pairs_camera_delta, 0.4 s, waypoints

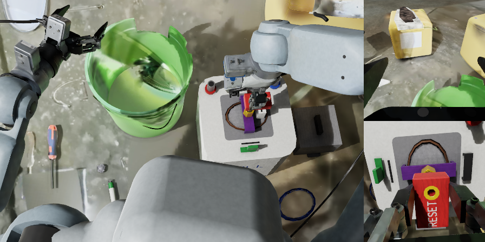R 176 -51 1170, -1 33 94, -8 -94 33, 40. L -219 -252 1070, 41 -72 56, 90 41 -14, 101. Camera 1450, 0 -32 -95

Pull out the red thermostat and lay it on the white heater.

R: position x=+8 y=-22 z=-83 rotation rx=+1.3 ry=-3.2 rz=+2.8 grip=-40
